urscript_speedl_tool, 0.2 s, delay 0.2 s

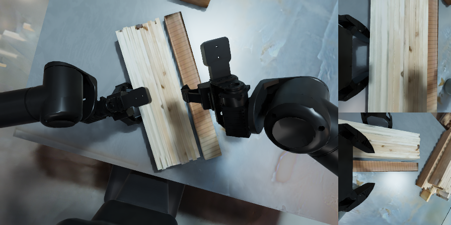R 107 549 69, -10 94 32, 96 1 28, 94. L -107 695 12, 31 95 9, 29 0 -96, 94. Camera 688, 2 100 -3, 100 -2 0

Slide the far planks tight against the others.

speedl(in_tool([0.004, 0.001, -0.005, 0.00, 0.01, -0.02]), a=5) # right
rq_move(0) # right
speedl(in_tool([0.048, 0.000, 0.018, 0.00, 0.00, 0.00]), a=5) # left
rq_move(0) # left
